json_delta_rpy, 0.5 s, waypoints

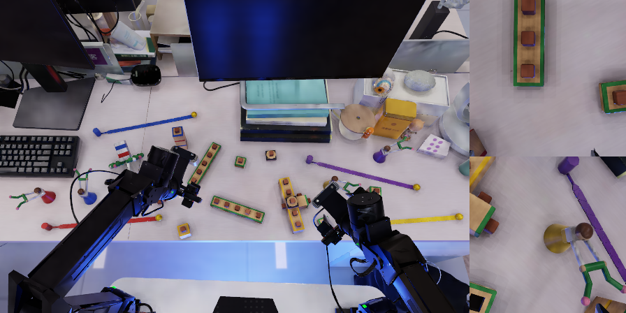R 261 -228 132, 61 11 -78, 62 -68 39, 74. L 310 177 118, 37 -18 -91, -42 -91 2, 62. Camera 13 3 945, 43 4 -90, 4 -100 -3

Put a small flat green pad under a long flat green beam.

{"right": {"position": {"x": 4.3, "y": 22.5, "z": -18.0}, "rotation": {"roll": -24.1, "pitch": 24.0, "yaw": 23.1}, "grip": 0.68}, "left": {"position": {"x": 0.4, "y": -0.1, "z": -4.6}, "rotation": {"roll": 2.6, "pitch": 3.8, "yaw": -1.5}, "grip": 0.68}}
